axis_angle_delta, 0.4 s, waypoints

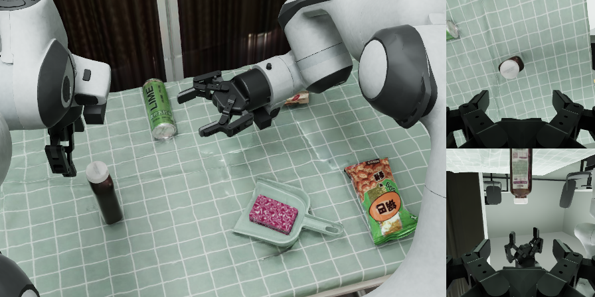R 521 -10 205, -32 95 1, -95 -32 0, 85. L 436 200 259, 2 0 -100, -98 18 -2, 85. Camera -145 49 1019, 58 -10 -81, -18 -98 0

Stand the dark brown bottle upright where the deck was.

right position: 0.0 0.0 0.0; gripper: 8.5
left position: -0.4 0.4 -0.3; rotation: -0.33 0.62 -0.71 1.7
